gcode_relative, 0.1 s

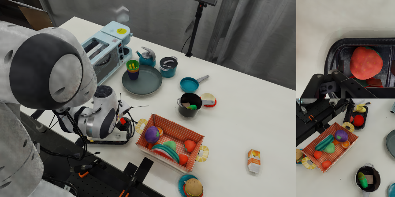R 351 71 44, -1 1 -100, -45 89 1, 79. Camera 72 -255 871, 53 28 -80, 47 -89 0

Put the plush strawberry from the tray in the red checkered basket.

G91 G1 X0.0 Y0.1 Z-0.9 A0.0 B0.0 C0.0 S77.8
